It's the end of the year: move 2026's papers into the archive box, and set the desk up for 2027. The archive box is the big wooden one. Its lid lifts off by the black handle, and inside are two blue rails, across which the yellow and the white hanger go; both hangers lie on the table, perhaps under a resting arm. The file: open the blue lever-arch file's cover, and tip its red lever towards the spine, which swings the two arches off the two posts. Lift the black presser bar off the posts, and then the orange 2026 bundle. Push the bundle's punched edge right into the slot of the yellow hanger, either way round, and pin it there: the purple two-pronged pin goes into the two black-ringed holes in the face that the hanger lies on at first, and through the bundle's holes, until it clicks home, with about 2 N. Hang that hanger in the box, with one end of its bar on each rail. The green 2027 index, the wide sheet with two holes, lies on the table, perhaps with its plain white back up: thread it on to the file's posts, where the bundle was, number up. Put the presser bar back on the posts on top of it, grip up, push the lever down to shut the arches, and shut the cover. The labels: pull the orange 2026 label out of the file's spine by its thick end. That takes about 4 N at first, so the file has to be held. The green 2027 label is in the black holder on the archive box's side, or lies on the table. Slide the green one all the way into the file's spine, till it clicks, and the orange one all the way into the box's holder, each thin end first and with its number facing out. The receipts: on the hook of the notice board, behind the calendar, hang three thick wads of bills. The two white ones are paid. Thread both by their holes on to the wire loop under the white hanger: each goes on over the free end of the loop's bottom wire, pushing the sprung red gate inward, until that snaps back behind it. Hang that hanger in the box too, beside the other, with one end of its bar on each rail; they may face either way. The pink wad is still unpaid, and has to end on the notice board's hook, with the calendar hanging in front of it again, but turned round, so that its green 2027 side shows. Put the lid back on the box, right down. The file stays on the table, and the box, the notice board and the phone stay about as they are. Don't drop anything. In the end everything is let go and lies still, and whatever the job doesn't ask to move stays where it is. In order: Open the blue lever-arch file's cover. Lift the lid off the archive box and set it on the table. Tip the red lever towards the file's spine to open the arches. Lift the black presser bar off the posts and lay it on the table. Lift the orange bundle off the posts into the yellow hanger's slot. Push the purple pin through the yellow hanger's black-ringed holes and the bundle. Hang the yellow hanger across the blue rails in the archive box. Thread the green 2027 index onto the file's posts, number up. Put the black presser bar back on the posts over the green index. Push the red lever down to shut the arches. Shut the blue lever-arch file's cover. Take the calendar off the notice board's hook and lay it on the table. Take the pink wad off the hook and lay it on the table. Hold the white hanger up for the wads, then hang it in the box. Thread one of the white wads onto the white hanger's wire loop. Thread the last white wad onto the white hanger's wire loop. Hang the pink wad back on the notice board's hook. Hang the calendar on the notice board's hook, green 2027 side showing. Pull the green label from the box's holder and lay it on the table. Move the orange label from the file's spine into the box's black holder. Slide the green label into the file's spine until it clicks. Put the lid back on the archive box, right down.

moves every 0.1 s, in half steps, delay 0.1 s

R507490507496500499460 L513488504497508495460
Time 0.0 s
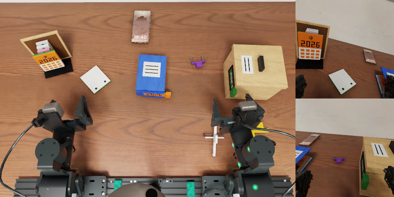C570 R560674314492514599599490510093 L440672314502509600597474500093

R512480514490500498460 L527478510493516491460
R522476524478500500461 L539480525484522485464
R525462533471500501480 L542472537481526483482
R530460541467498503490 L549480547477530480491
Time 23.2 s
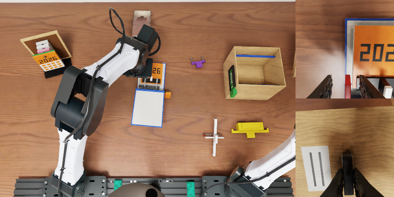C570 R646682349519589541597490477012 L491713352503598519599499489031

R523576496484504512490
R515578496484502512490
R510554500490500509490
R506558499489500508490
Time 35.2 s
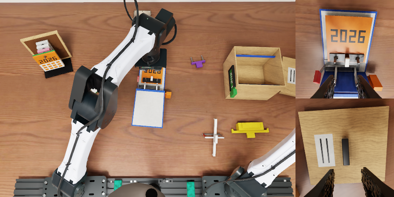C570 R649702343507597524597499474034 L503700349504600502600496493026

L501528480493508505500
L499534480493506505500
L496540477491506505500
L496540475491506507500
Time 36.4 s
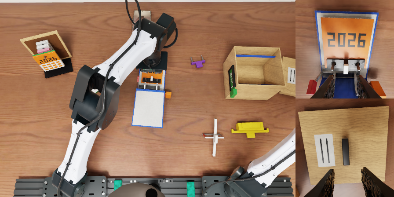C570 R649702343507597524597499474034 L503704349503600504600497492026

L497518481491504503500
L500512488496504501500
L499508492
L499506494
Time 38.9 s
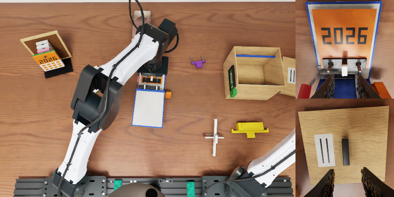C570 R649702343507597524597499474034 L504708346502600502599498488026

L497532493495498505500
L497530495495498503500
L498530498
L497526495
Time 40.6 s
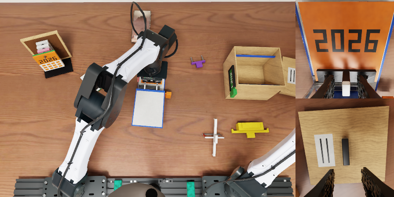C570 R649702343507597524597499474034 L503716346501600500599499488026

L500498500502500500474
L500498500500500500493
L500500498500500500494
L500500498500500500494
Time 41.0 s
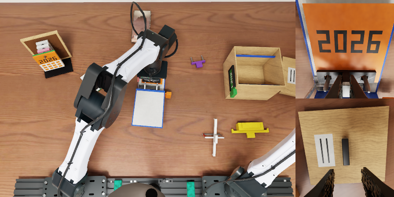C570 R649702343507597524597499474034 L503716346500600501599500489007

L500500498500500500494
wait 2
L500492498
L500488498
L500488498
L502488500
L502488500
L502488500
L502488502
L502488500
L504488503
L504488503
L504488503
L503488505
L503488505
L503490505
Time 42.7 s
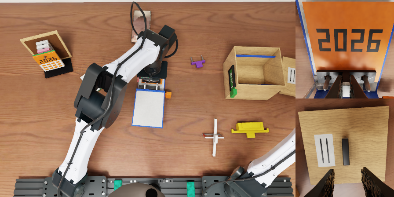C570 R649702343507597524597499474034 L503715346500600500599500489007

L503492505
L503492505
L503492505
L501494504
L501494504
L501494504
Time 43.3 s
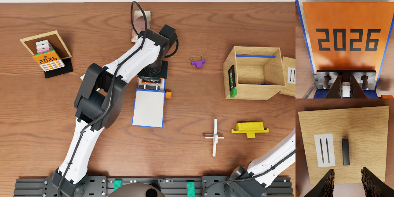C570 R649702343507597524597499474034 L503715346500600500599500489007

L501494504
L502494502
hold
hold
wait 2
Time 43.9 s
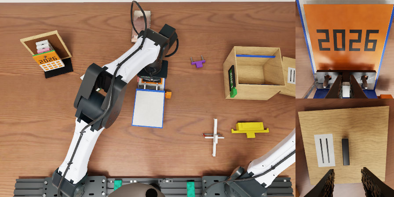C570 R649702343507597524597499474034 L503714346500600501599500489007

hold
hold
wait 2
L500484500
L500464502502500498494
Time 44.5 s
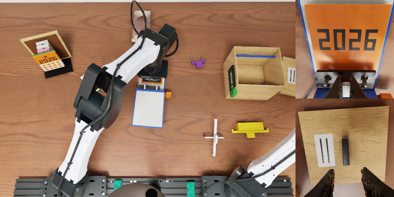C570 R649702343507597524597499474034 L503714346500600501599500489007

L503446507
L503436507
L503426507
L503422505
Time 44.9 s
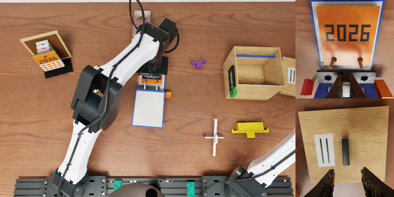C570 R649702343507597524597499474034 L503705346500600501599500489007

L476442496500492498494
L450464486500486498494
L426484472494480499494
L433502479492480501494
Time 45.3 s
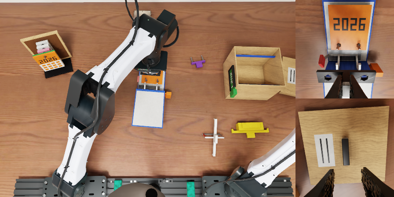C570 R649702343507597524597499474034 L500694343502600503600499490007

L429522478494478501494
L426536470494478501494
L414538457491476503494
L434528473493480503494
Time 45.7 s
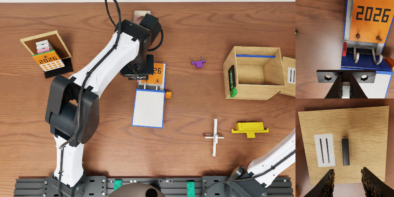C570 R649702343507597524597499474034 L490694339502600502600498499007

L436530473494480501494
L432540469496480501494
L416546458491476503494
L434536469493480503494
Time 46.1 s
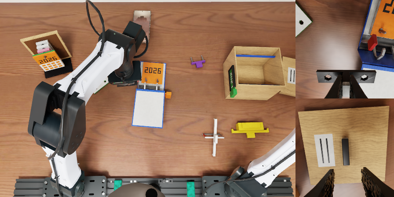C570 R649702343507597524597499474034 L480697334502600503600498508007

L436540469493482503494
L435548467494482501494
L420558458491478503494
L438546468493482503494
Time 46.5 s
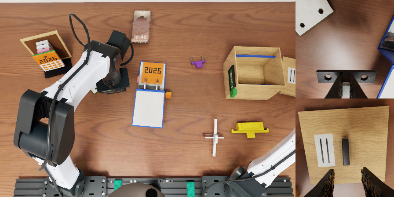C570 R649702343507597524597499474034 L470701330502600503599498517007

L450554469493486503494
L458560473494488501494
L455566466491488503494
L459560467489490502494
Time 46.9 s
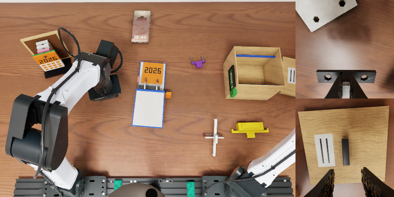C570 R649702343507597524597499474034 L463708327502600504597497523007

L468548472492492501494
L477542482492494501494
L484540485491496503494
L488540488491496503494
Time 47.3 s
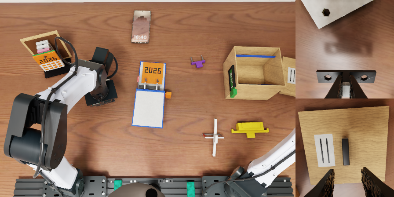C570 R649702343507597524597499474034 L460713325502600504597498526007

L486546484489496502494
L485550481485496504494
L486550484485498504494
L488548488489498502494
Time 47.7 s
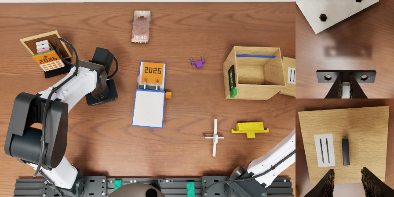C570 R649702343507597524597499474034 L460714326502600505597497526007

L489542492491496503494
L486540486489496502494
L485540479487496504494
L485538479487498504494
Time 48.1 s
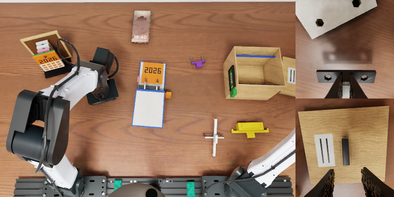C570 R649702343507597523597499474034 L461715327502600507597496526007

L486538477485498504494
L486538477485498504494
L485538479487496504494
L487530482489496502494
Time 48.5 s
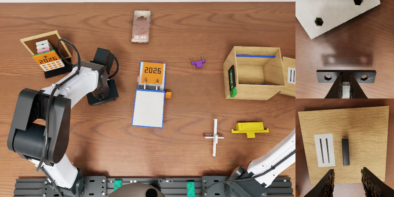C570 R649702343507597523597499474034 L460717326502600504597497526007

L491516490494498501494
L494506497
hold
hold
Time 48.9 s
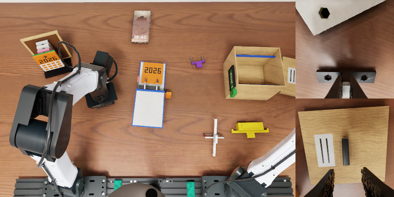C570 R649702343507597523597499474034 L459720325501600501596499527007

hold
L502500500500500500516
L502500500500500500516
L500500500500500500512
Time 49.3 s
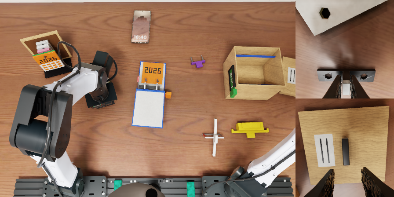C570 R649702343507597523597499474034 L459720325501600501596499527016

hold
hold
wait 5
R486512477501496506525 L504472511506500499500
R471522455502494511525 L508446524511500498500
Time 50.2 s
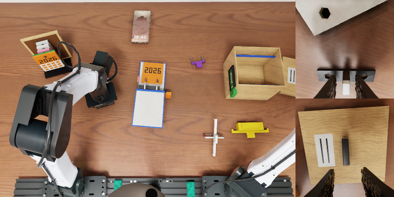C570 R649703343507597523597500474040 L459720325501600501596499527022

R470514459505494509512 L508444526513500496500
R475478455512492504500 L511442534517500495500
R477454456518490499500 L509446530515500496500
R467452442520488499500 L506450523511500498500
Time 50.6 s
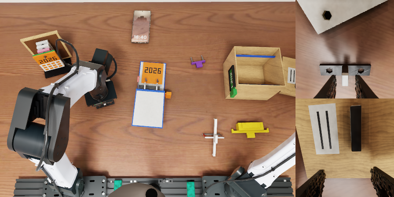C570 R643712333498598520597507475058 L459716325501600502596498527022

R475460457518488499500 L506456523511500498500
R469468456518486499500 L506442523513500496500
R461474455520486499500 L507426521511500496500
R449474443520484501500 L507414521513500496500
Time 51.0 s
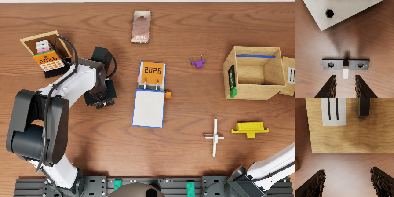C570 R637710323496596526597510478058 L459713324501600500596499527022

R466470462518486499500 L508426528515500496500
R465470464523486498500 L522436536514508500540
R458474459525486496500 L537442545513514504540
R446476445527484498500 L550442553515522507540
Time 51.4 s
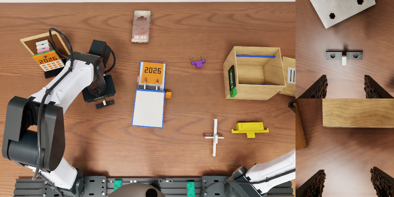C570 R630710314492595532598514483058 L460705327502600502596498527052

R461474465523486496500 L542460539511520508532
R461476467525486494500 L542470541509518508521
R456478462530486493500 L544470552511516508506
R446480448532486493500 L556466564515520507500
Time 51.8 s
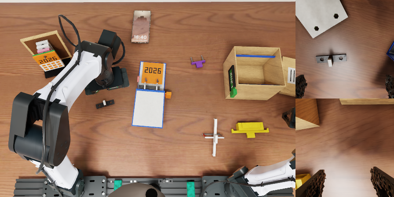C570 R623710305490591540598516487058 L467700333501600505598498519092

R462478469526486492500 L543472548513516506500
R458478473526486490500 L545474546513516506500
R453482468531486487500 L551476549513516506500
R441484454533488485500 L566476557515520507500
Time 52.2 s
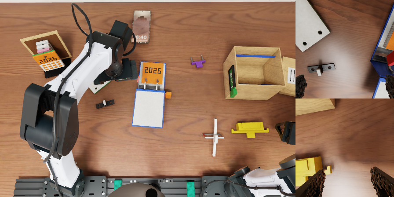C570 R615710296490587548598516491058 L474698340500600509599499511092

R460482473527488486500 L550480543511516506500
R457484481527488484500 L550482539511516506500
R445486477527488484500 L554484541513516504500
R430490468529490485500 L567484548515518505500
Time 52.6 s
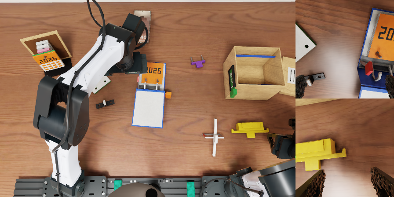C570 R607710289493582557599513494058 L482697346500599513600499504092

R449488479525490484500 L557486538513516504500
R443490491525490482500 L559490538513514504500
R434494497526490480500 L565494539513516504500
R419496497526492480500 L576498543513518504500
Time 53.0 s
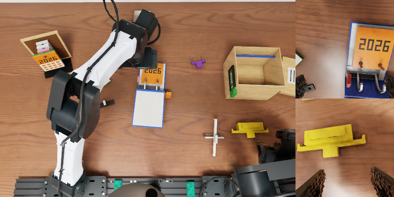C570 R596710283496576565600509496058 L491698352501598517600499497092

R447494501521492483500 L556496528511514506500
R480492509515492484500 L554506531512512504500
R500490512510492487500 L556512540514510502500
R498492512509494493500 L564520545516510501500
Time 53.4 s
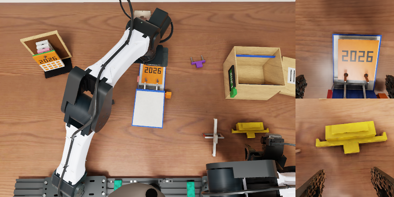C570 R588711282499571570600504498058 L500700357502598520600500491092

R498492510507496495500 L552514531514508502500
R498496512507496495500 L534500518510506504500
R496498512507496497500 L520486513510504502500
R494510513502498500500 L505494509504500501500
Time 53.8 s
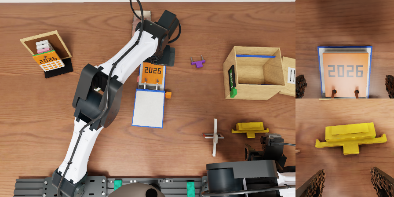C570 R588711283499571570600502499058 L506706361503597522599500488092

R492518513500498502500 L495506503500500500500
R488518510497500506500 L494510501498500500500
R496510512497502504500 L498516500
R508504511500502500500 L498520500
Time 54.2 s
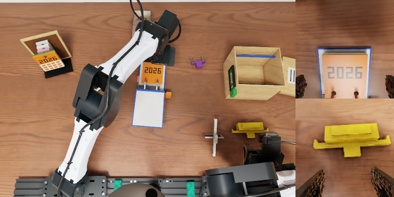C570 R588713285499571570600501501058 L506706361503597523599500488092

R512500512500502498500 L497522504498500500500
R509500510 L496522501
R501500506 L496522501
R499498504 L496522501496500501500
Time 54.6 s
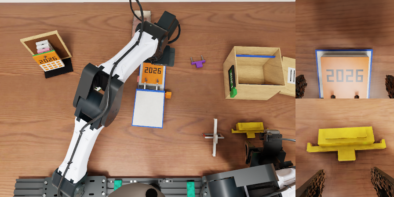C570 R590713286501571570600499500058 L506708362504597523599499488092

R497498504 L498524502
R499498504 L497524504498500500500
L497516504
L498508502
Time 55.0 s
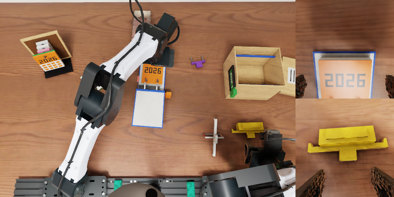C570 R590714286500572570600501499058 L506711362504598522599499488092

L496504499
hold
hold
hold
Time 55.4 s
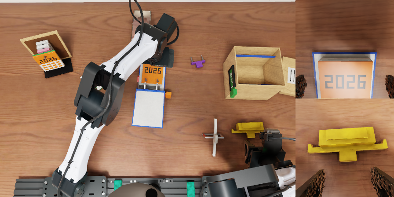C570 R590713286500572570600500500058 L506711362504598522599499488092

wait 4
R499508504 L506510499499500508500
R500514510 L512516500500502514500
R496520512 L513526506502502512500
R492520511496502510500 L510520516507500507500
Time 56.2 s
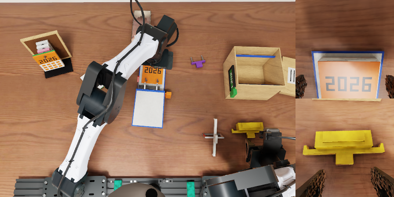C570 R591714288502571571600495501058 L504715361500598518599502488092

R491516505496504512500 L512506516510500504500
R493516505496504510500 L507500517510500502500
R497514506497504506500 L501500516508498501500
R495514505497504508500 L500502512506498503500
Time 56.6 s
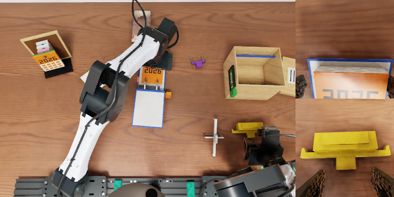C570 R591716290501571570600497502058 L504719363499598519599503488092

R495514503497504508500 L501508508506500503500
R495512503497504506500 L500508512506500503500
R495512503497502506500 L503506505502500500500
R496512501497504506500 L506506499498500500500
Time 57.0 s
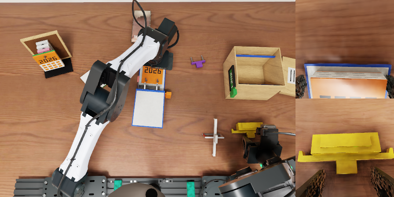C570 R590718291500571570600498501058 L505720364500598520599503488092

R497512504499502506500 L506502501
R497510504 L506500501
R496508501 L506500501
R496504499 L506500501
